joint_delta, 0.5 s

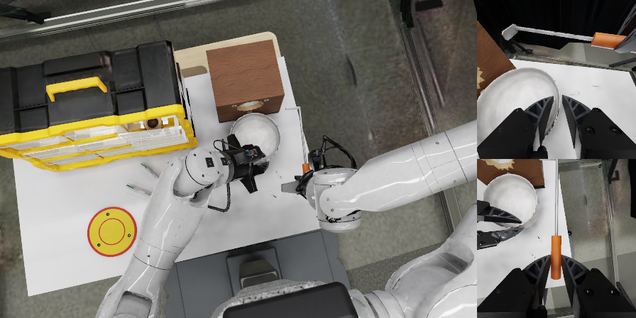R joints 13 -40 -51 -141 145 -19 -63, 239 -158 117, 26 -4 -97, -13 -99 0, 17. L joints 83 -73 -55 -102 23 38 -60, 328 -72 56, 12 -66 -74, -98 -17 0, 26. Camera 155 31 1025, 19 -4 -98, -21 -98 0

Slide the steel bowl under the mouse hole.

R500500500500500500500483 L509536476448487518471501
